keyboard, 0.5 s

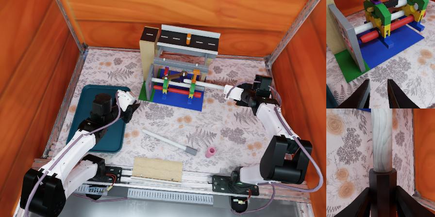R 367 796 520, -11 70 71, 17 -69 70, 28. L -108 770 430, 66 42 62, 69 0 -73, 22. Camera 940, 1 88 47, 100 -2 0

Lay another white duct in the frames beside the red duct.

R> a10 r3 w6 x28
